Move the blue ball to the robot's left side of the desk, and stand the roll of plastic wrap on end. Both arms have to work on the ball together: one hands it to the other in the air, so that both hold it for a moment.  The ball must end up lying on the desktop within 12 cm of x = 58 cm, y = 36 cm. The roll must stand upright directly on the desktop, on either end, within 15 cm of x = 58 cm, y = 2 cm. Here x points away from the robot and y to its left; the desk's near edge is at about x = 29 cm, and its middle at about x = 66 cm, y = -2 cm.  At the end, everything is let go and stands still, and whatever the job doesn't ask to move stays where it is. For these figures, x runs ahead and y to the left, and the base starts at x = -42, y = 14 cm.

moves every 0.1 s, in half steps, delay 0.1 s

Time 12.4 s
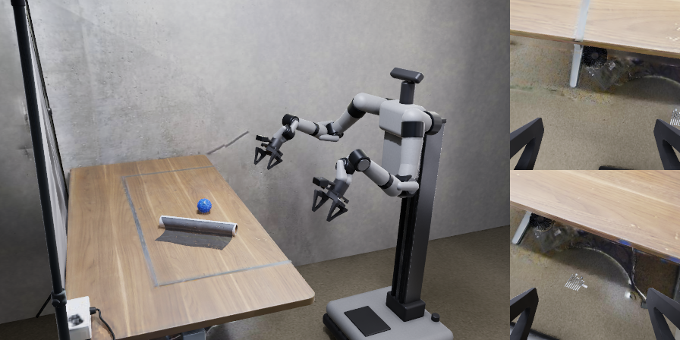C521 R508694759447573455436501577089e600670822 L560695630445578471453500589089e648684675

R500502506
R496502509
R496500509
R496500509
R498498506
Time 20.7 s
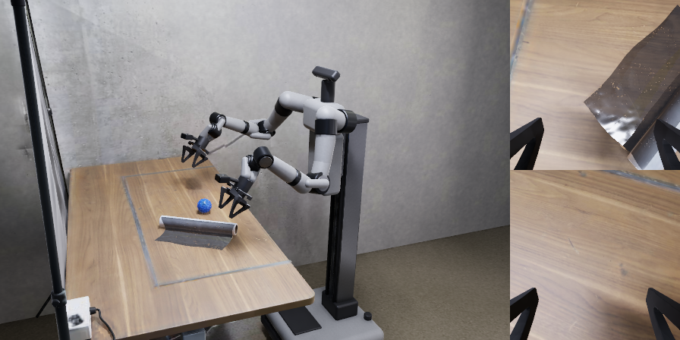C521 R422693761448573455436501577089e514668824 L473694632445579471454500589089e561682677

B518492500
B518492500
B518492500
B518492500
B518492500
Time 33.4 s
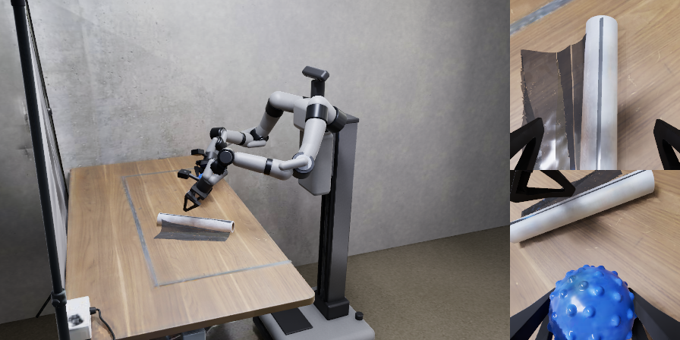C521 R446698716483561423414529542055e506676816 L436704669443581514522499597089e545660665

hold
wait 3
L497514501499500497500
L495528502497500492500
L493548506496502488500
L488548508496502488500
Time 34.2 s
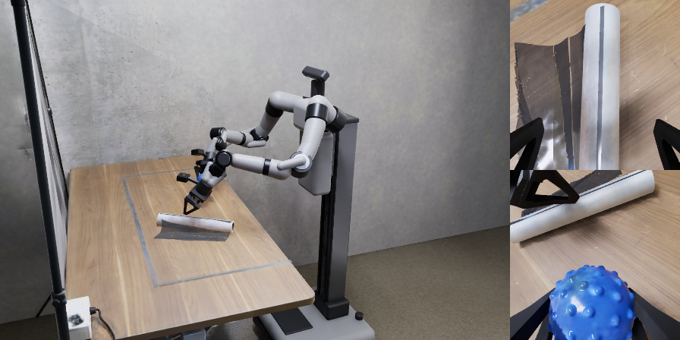C521 R447698716483561423414529542055e506676816 L436709669447584512522500597089e543660666

L487528506499502493500
L488520508500502494500
L487520506498502495500
L489524506498502495500
L491520507500502496500
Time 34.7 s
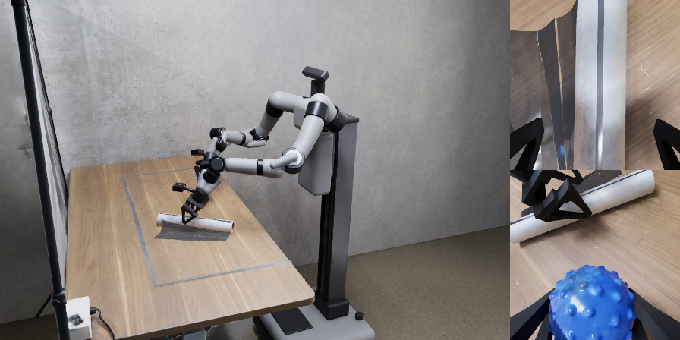C521 R447698716483561423414529542055e506676816 L435719670455589511523500597089e537657671

L492510503
L492506503499500497500
L494510504
L493510506499502497500
L494510504
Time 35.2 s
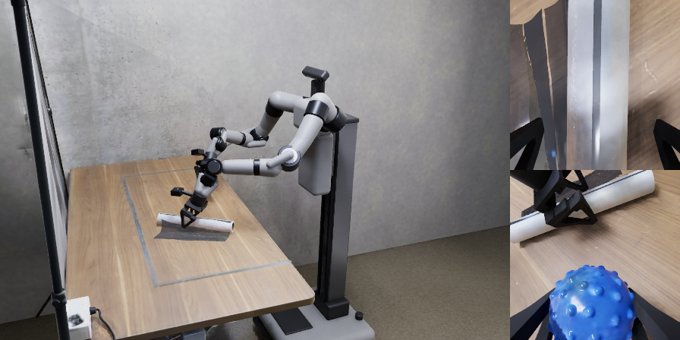C521 R447698716483561423414529542055e506676816 L434723671459590511524499597089e533656674

L494510504499502497500
L495504502500500500460
L494498504500500500460
L496494500499500502460
L495494502499500502460
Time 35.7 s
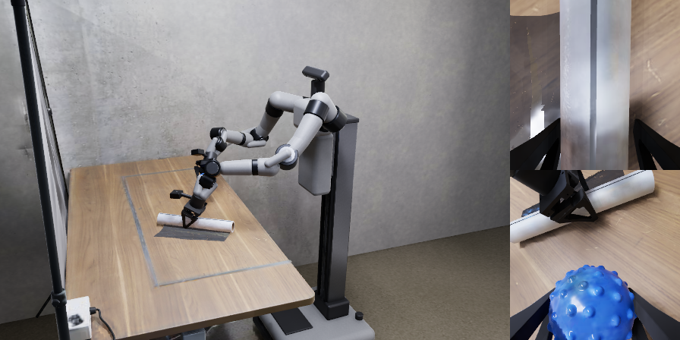C521 R447698716483561423414529542055e506676816 L434725671460591510524500597045e532656676

L497496501501500503460
L498498499501500503460
L498498499500500500460
L497494501
hold
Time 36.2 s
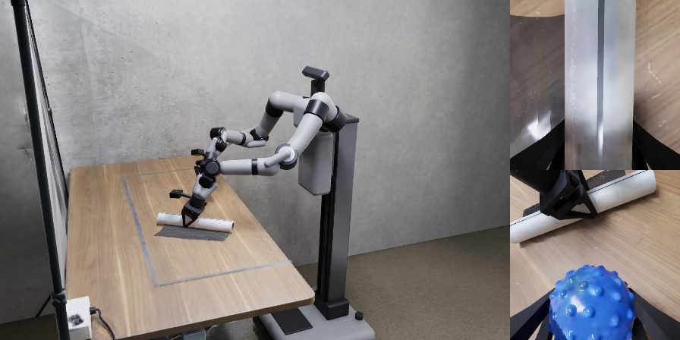C521 R447698716483561423414529542055e506676816 L433725671460591510524500597045e533656675

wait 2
R501498503498500499500 L504474501501500507490
R500498506496502499500 L505450504503500514490
R501498509493502495500 L508432501503500520490
R500496511493502495500 L512432492504496523490
R501496509493500497500 L511436494504496521490
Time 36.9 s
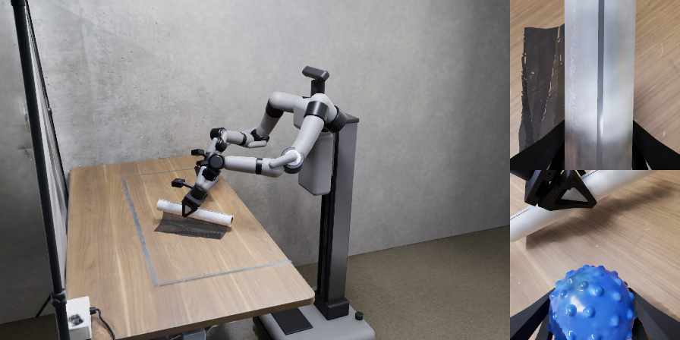C521 R447699718484560422415532542055e507677817 L432713674449585514526500597045e538658671

R503496510491500496500 L510444502506498524490
R501496513490502494500 L503438508507498531490
R503496514490502494500 L498436510509498536490
R503496514490502494500 L496444511509498536490
R503496514490502494500 L496450511507498535490
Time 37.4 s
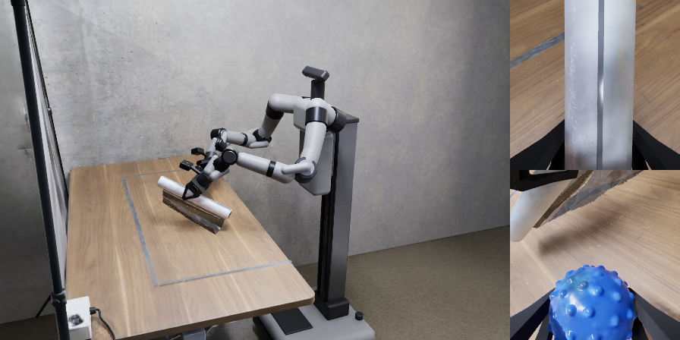C521 R447698721485554417417539540055e510678821 L432694677426565519525500597045e550667666

R501496513491502494500 L495450513507498535490
R504494512491502494500 L492450514509498536490
R504494512490502494500 L492454514509498536490
R503494514490502494500 L494460515509498536490
R503496514490502494500 L493462517509498536490
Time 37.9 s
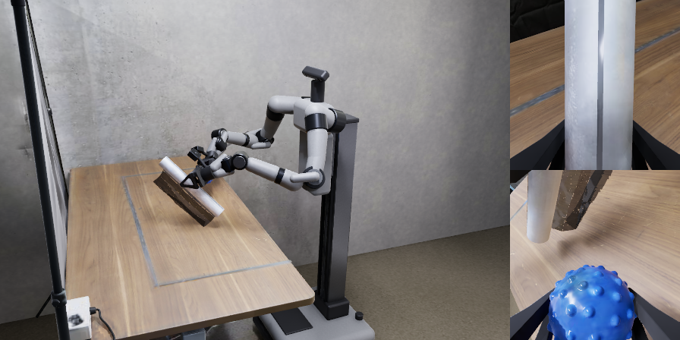C521 R448698725486549414421547539055e514680823 L430682682410537523525500597045e557677669

R503494514489502496500 L494466515509498538490
R503496514490502494500 L492464520510498539490
R503498514490502494500 L494468526511498537490
R501496513490502494500 L494472526509498536490
R502496516490502494500 L493480527509500536490
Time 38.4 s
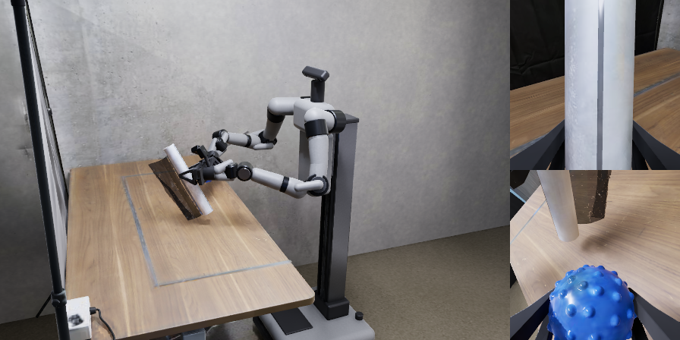C521 R448697728486542411424553537055e517682825 L428675685403507523523500597045e561684675

R503494514490502494500 L493486529509500536490
R503496514490502494500 L494490530511502537490
R503494514489502496500 L494490532511502537490
R501494513489502496500 L494494532509500536490
R503496514490502494500 L495496535509500536490
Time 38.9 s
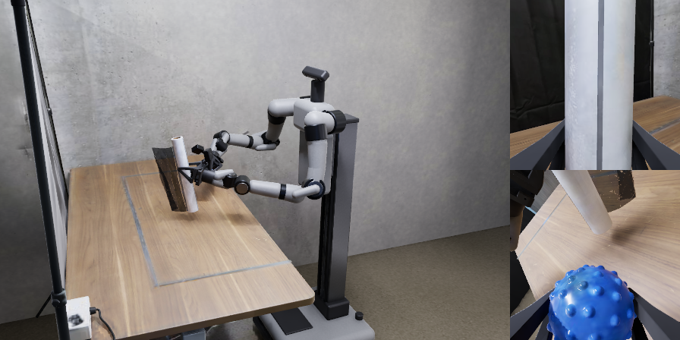C521 R448697732486535407428560534055e521683827 L427670692407469520521501598045e559691686

R501496513491502494500 L497514525507502525490
R499496513493502495500 L496528516504502510490
R501496509493500495500 L499530508
R500496511493502497500 L500522506
R499498513493502497500 L500516504
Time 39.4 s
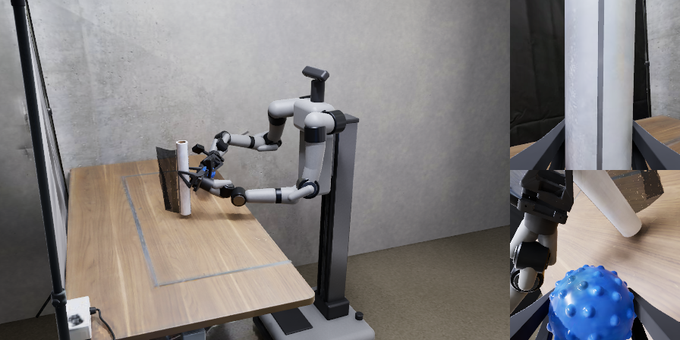C521 R449695735486530405430565530055e524684828 L426677695411459520522499598045e555693694

R500500511493502495500 L499514502
R500498506 L499506502
R498496506 L499506502
R498496506496500499500 L501508503
R500498506494500498500 L501512503
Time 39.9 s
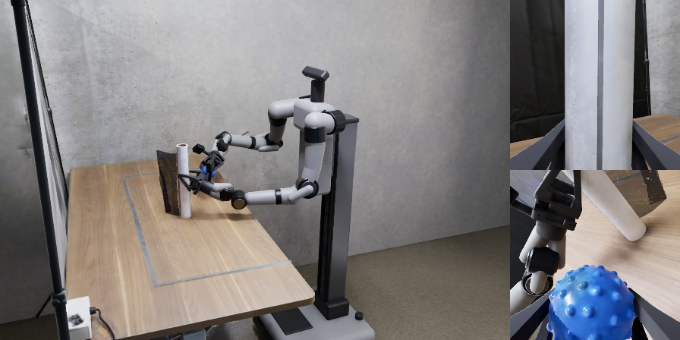C521 R449695736486527405432567529055e525685828 L426679695411459520522499598045e555693695

R498500506 L499514502
R496502505 L500514500
R496498505 L500514500
R497498503 L500512500
R497498503 L500512500
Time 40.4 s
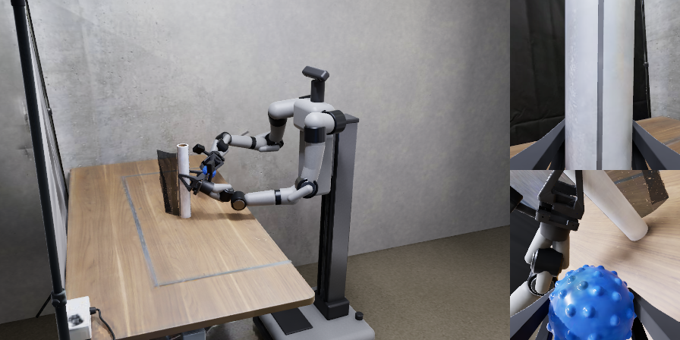C521 R450695737487525404432568528055e526685829 L426679695412457520522500598045e554693695

L500512500
L500512500
L498512499
L498512499
L500508500
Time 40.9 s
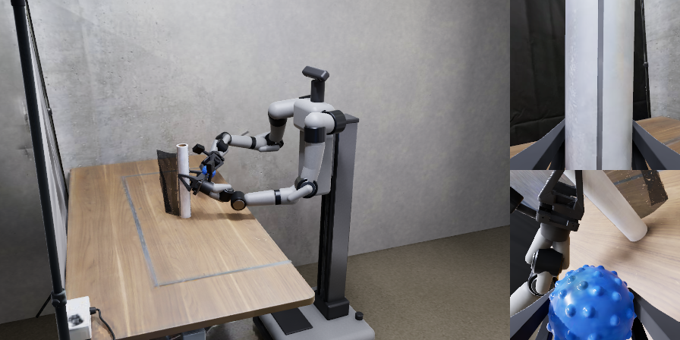C521 R449695737486525404432568527055e526685829 L426679696412457520522500598045e554693696

L502508501
L502508501500500500540
L500508500500500500540
L500506500501500498540
L501482503500500504522
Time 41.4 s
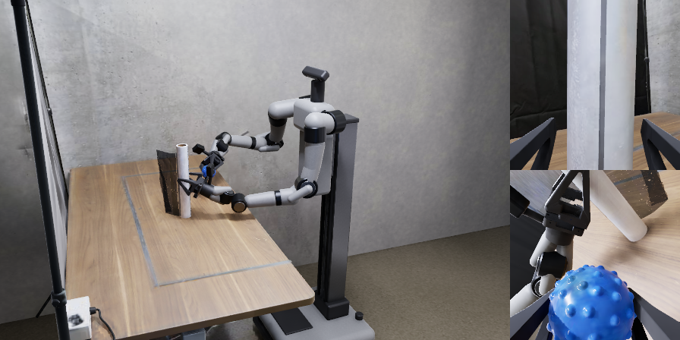C521 R449695737486525404432568528055e526685829 L426684695410460519522498598083e554694696

L499480502500500504507
L500486500
L500490500
L500492500
hold
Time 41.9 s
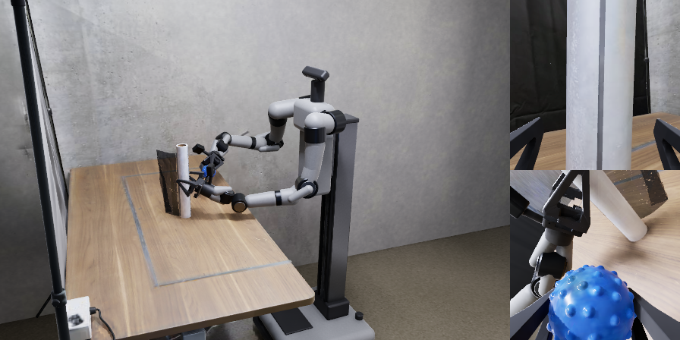C521 R449695737486525404432568528055e526685829 L426683695411459520522499598089e556694695

R506498491499498497500 L524496494496502499500
R511498483500496496500 L548496489494504498500
R515498474498492495500 L567500484489506496500
R516496470498490495500 L574522486487508489500
R514494471499492497500 L574518486487508489500
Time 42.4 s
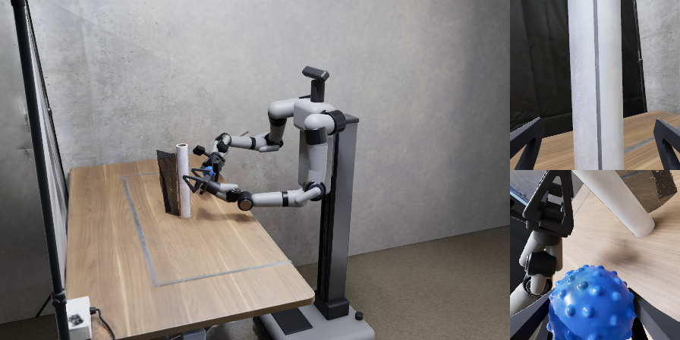C521 R452696734491525404434571524055e525685828 L437679694412461526526505596089e565695689

R518490466497490497500 L572518496481512488500
R522492461496488494500 L575522500475516486500
R514494471497490497500 L555522502481512488500
R514492469499490497500 L552524505479514487500
R519494462498488495500 L560526511476518484500
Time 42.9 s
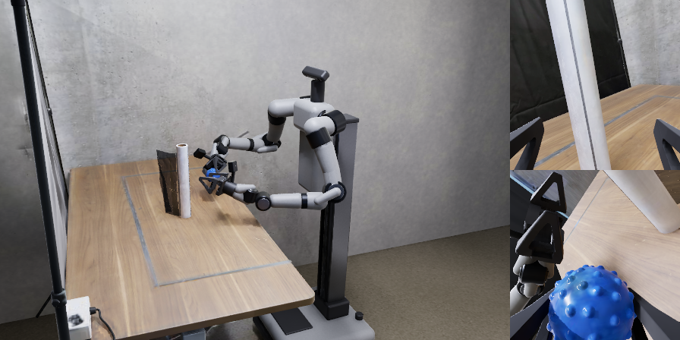C521 R456696727500523403435574517055e521685825 L452682694412474540537518591089e583691677

R525492454496486494500 L568526512470518484500
R521492457496486494500 L566532513471518482500
R522490455498486495500 L564534517471520482500
R521490459497488497500 L559532513472518484500
R514490471496492499500 L539522509481512488500
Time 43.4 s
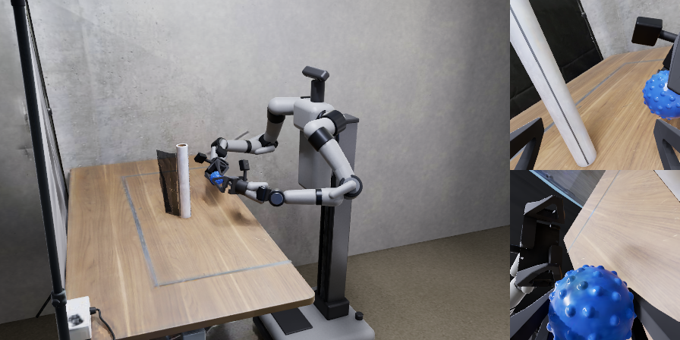C521 R462696717512519403438578508055e517685820 L467687697418497557553534578089e594682667

R511494477499492497500 L533520509485510490500
R511494477499492497500 L531516508485510490500
R514492475499492497500 L531514508487510490500
R510492480498494499500 L527514508488510491500
R509494484 L521512506492508493500
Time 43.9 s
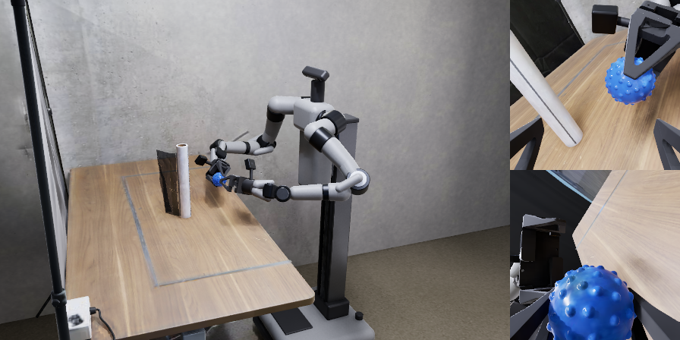C521 R464695713517518403440580504054e515685817 L474690698423509563561540569089e599675662

R508494486498496499500 L517510505493506495500
R506494485 L517510505493504495500
R509494484500494500500 L517510507493504495500e504468480
R509494484 L517508507493506495500e500464478
R508494486500496500500 L514506501493504495500
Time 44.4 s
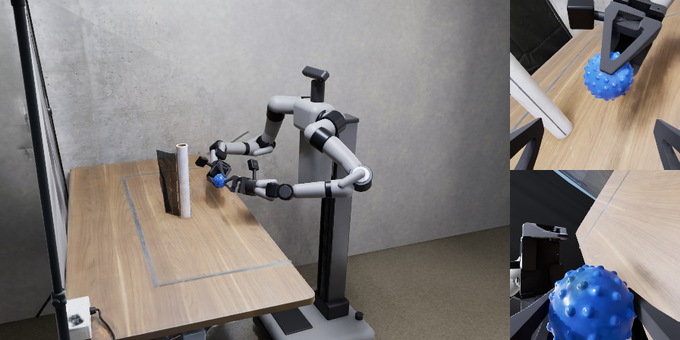C521 R466695710520517403441581502054e514685816 L478694700426517566566540564089e600670659

R504494491 L506496500
R502496494 L501494498
R502494494
R502494494
R502496494
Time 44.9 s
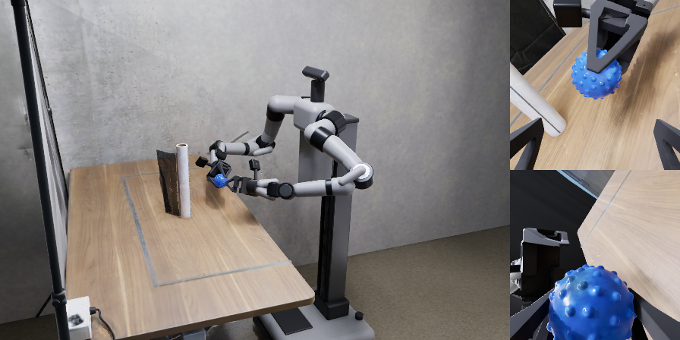C521 R466695710521516404441581501054e514685815 L479694700427518566567541562089e601667657

R501496496
hold
L481500514
L466500532
L454496544
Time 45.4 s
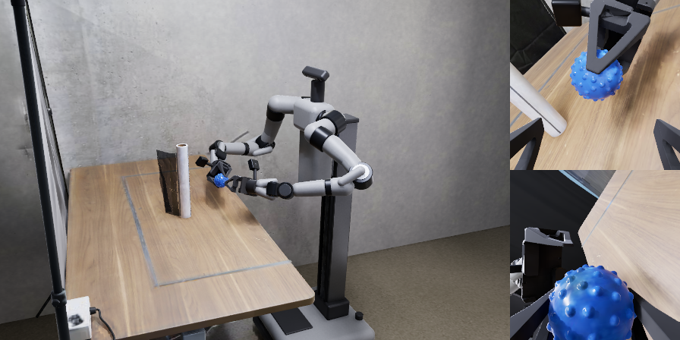C521 R466695709521516404441581501054e514685815 L477694703427518566566541563089e599670658

L455496538
L461496534
L468496530
L477498521500500500500e474506505
L482500519e478500502
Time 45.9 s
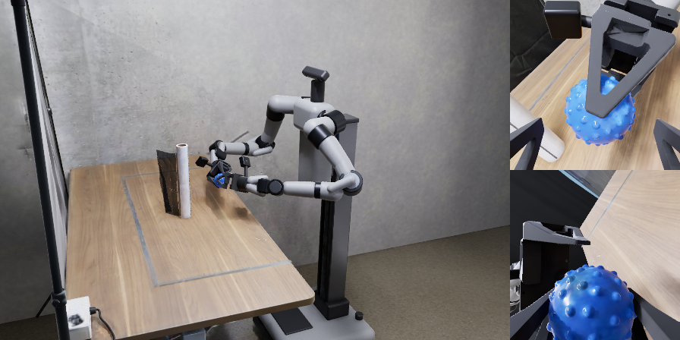C521 R466695709521516404441581501054e514685815 L469694710426517566566541563089e592677663

L482500512
L481498510
L485498511
L486500509
L487500510
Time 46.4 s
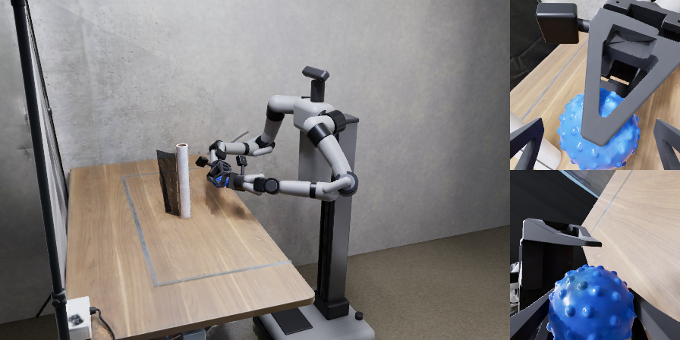C521 R466695709521516404441581501054e514685815 L465694713427518566566541563089e588678663

L487502510
L491500507500500500460
L494500504500500500460e493494497
L497500501500500500472e493492495
L496498499499500502492
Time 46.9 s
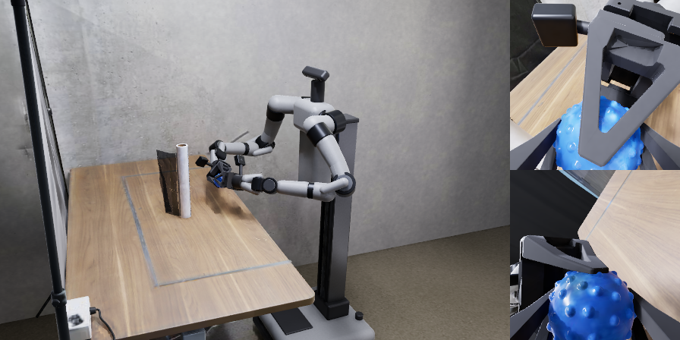C521 R466695709521517404441580501054e514685815 L464694715426517566566541563054e586679664

L496498499499500502494
L498498499499500502494
L498500499500500500494
L499500497500498500504
hold
hold
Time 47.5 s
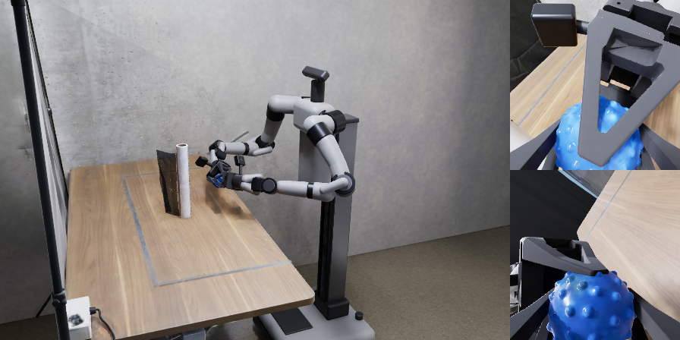C521 R466695709521517404441580501054e514685815 L464694715426517566566541563054e586679664

hold
hold
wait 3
R502500501499500497537
R503498499499500497537
R500498500500500500525
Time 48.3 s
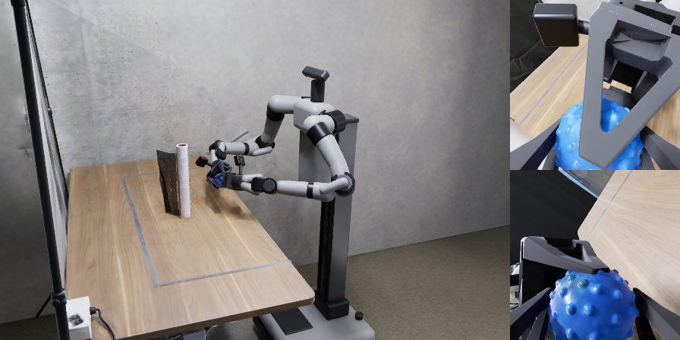C521 R467695709521516404441581501085e514685815 L463694715426517565565541564054e586679664

R497498501500500500506
hold
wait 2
R496498511 L508498480500496496500
R494496519 L518498455502488490500
R493492527 L522498433503482488500
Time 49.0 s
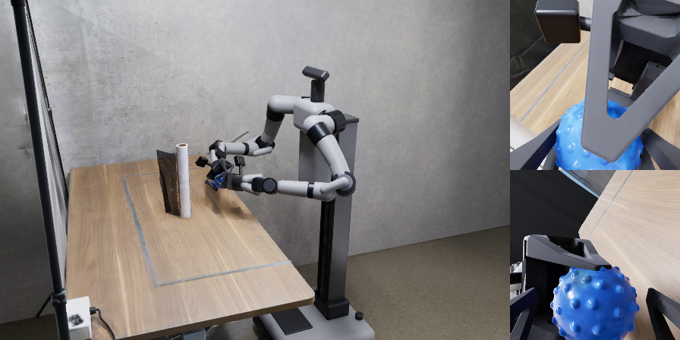C521 R466694710521516404441581501089e514684816 L464693710424519562564539566054e588676662

R493494534 L526508435504482484500
R498494532 L524512434504482484500
R499492530 L516510433504482484500e519444469
R498490532 L508512430504480484500e510444470
R496492531499500502500 L504514431502480484500
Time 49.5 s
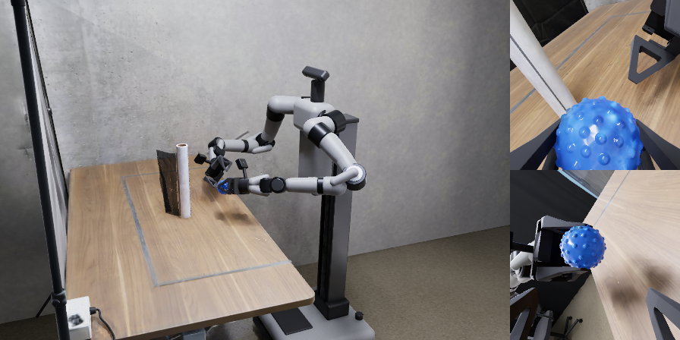C521 R464694717521517404442581501089e514682820 L469695694418526550556528578054e594667656

R496492531500500504500 L496508429501480486500
R496494531500502504500 L492510424502480484500
R494494530 L492512428501480486500
R493494527500504504500 L490508427503480488500
R493492527501504507500 L488510426503480486500
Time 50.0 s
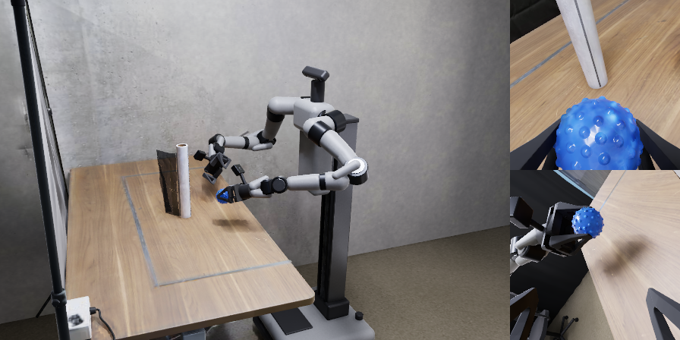C521 R462693724518518403440580504089e516681824 L467698679414534539547520586054e594661653

R491492527501506507500 L487510426501480486500e487480490
R491496527501506507500 L484506427503478486500
R490498524501506507500 L482506426503478486500
R491498522501506507500 L484510431503480486500
R492496520501508507500 L483506435504480489500
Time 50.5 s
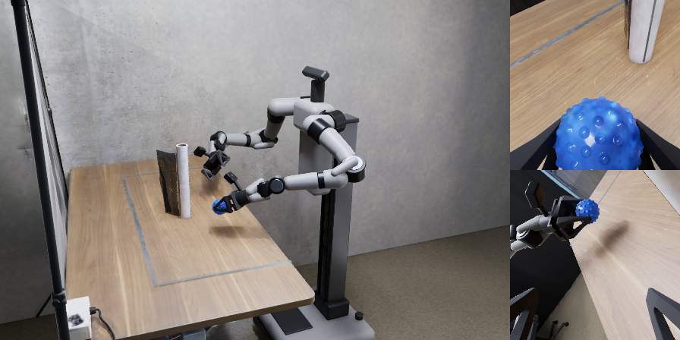C521 R459692731512521403435576509089e519680829 L464703659414547522531512594054e590658651

R492496520503508508500 L480506432505480487500
R493500519503506508500 L482510432505480487500
R491498518503506508500 L482506437504480489500
R491498518503508508500 L481508439505480487500
R491498518503508508500 L482512437505480487500
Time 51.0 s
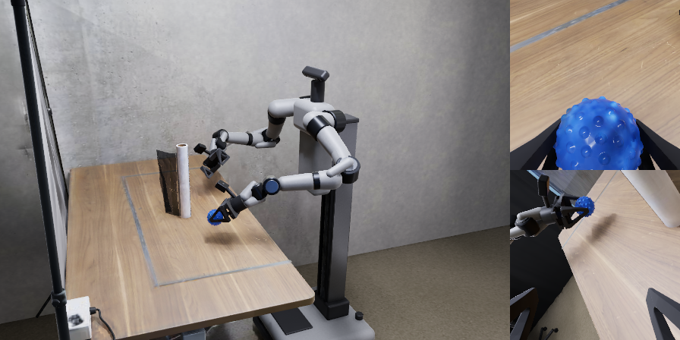C521 R456692736504523403432572514089e522680831 L461707641418557509515506599054e584660652

R491500516503508508500 L480510438504480489500
R491498518503508510500 L480512438504480489500
R491498516503506510500 L481514439504482489500
R491500516503506508500 L482520443504484489500
R492500514503506508500 L483524457504486491500
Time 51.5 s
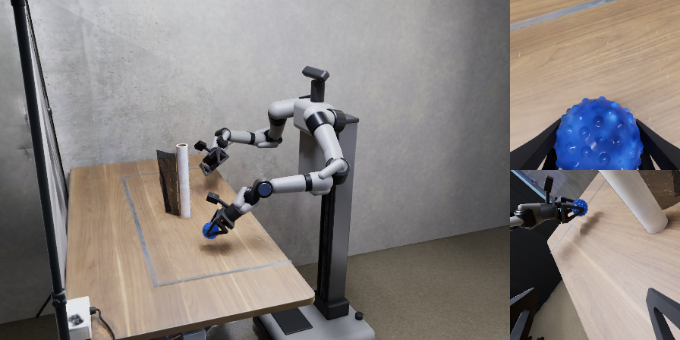C521 R454692740497524403429568519089e525681833 L458712624424565496497503600054e575661653

R492498514503506508500 L486524471506490491500
R496500511502504505500 L487520480505492493500
R497500507 L489510485503494497500
R498500506503504503500 L491510494
R496496505 L494514498503500499500
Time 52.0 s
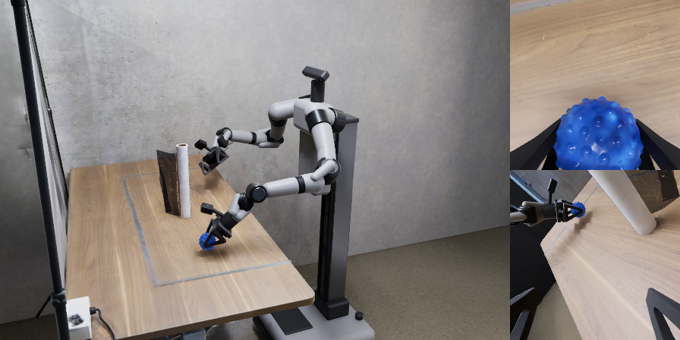C521 R453692742493525404428565522089e527681834 L457717618428569492489501599054e567662655

R496496505 L497516497501500496500
R499498504500502504500 L494510500
R498498506 L491506501502500501500
R499498502 L494508500502498501500
R499496504501502503500 L494512500
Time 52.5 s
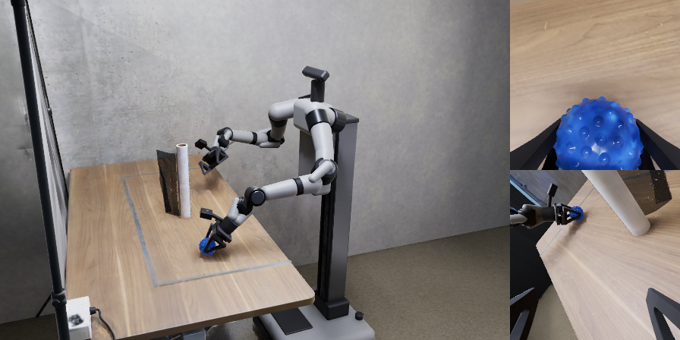C521 R452692743491526404427564524089e528682834 L457721616430571491488501599054e565663656

R497496503 L496506500
R499496502
hold
hold
hold
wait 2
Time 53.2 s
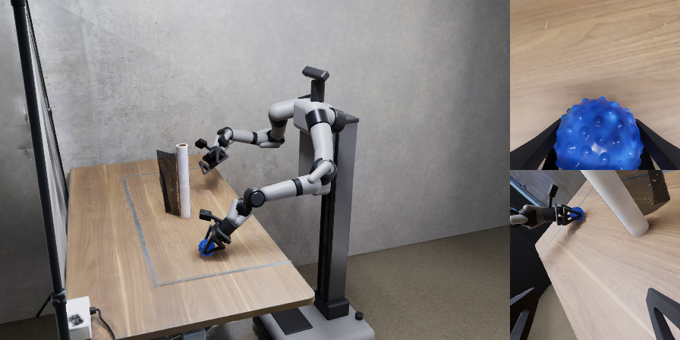C521 R452692744490526404427564525089e528682834 L456722615430570490487501599054e564663656

L499500502503500499537
L499500502503500499537
L499498502500500500526
L498496499500500500507
hold
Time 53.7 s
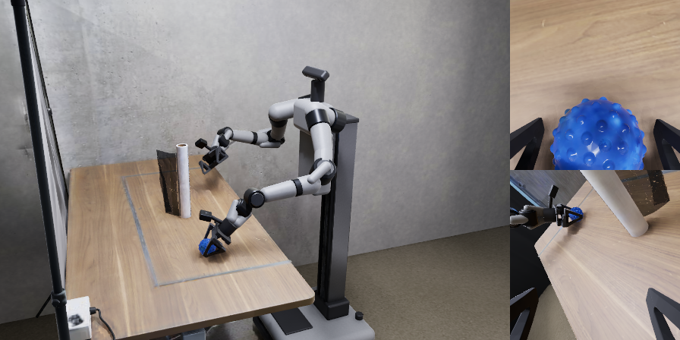C521 R452692744490526404427563525089e528682834 L456722616430571491487500599089e565663656

L500496500
hold
L511482500
L522468500
L536444501
L551430490
L561432494
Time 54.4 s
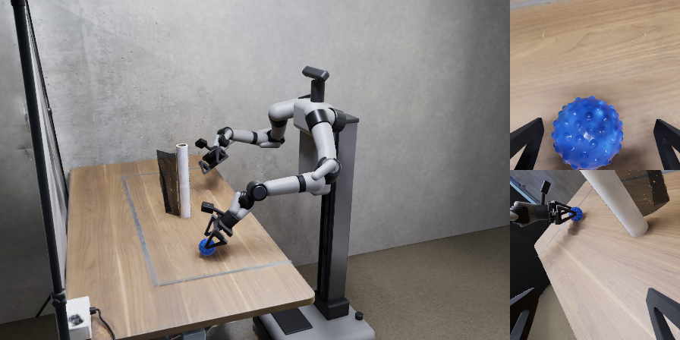C521 R452692744490526404427563525089e528682834 L459713618429570493489498599089e570660654

L560436496
L550450498
L540462497
L525486497
L514500497
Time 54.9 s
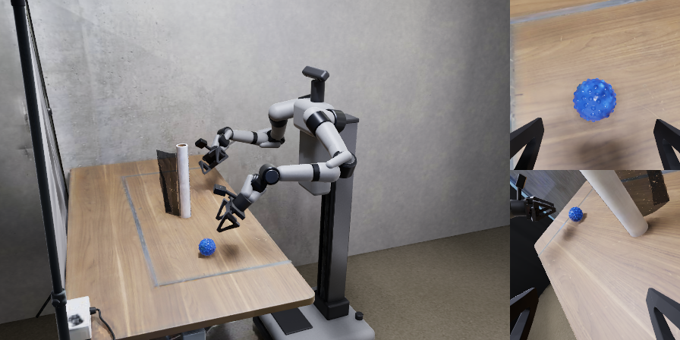C521 R452692744490526404427563525089e528682834 L469698618429570492489499599089e582653649

L507504499
L505502498
hold
hold
hold
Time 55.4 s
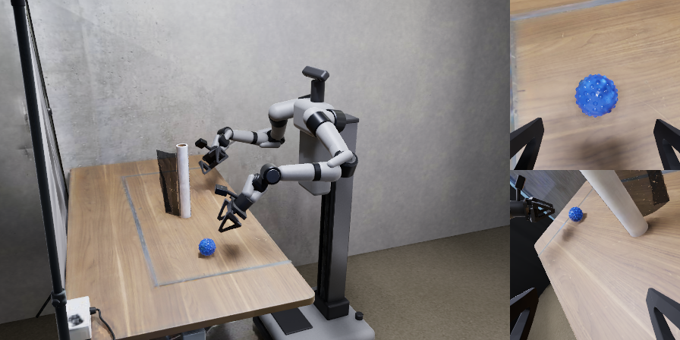C521 R452692744490526404427563525089e528682834 L470699618429570492488499599089e582653649

hold
hold
hold
hold
hold
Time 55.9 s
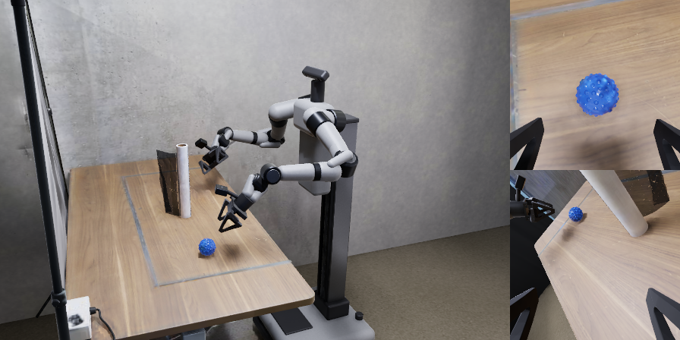C521 R452692744490526404427563525089e528682834 L470699618430571492488500599089e582653649

hold
hold
hold
hold
hold
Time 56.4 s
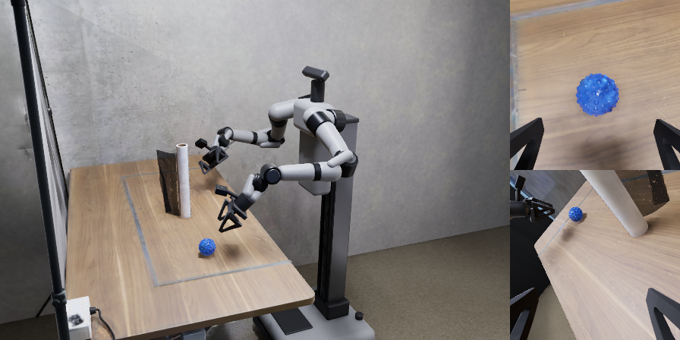C521 R452692744490526404427563525089e528682834 L470699618430571492488500599089e583653649

hold
hold
hold
hold
hold
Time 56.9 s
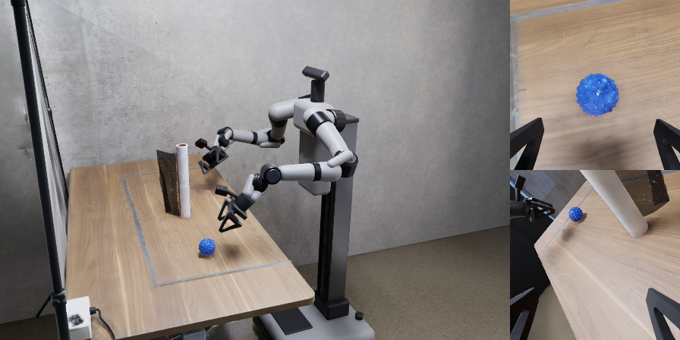C521 R452692744490526404427563525089e528682834 L470699618430571492488500599089e583653649

done
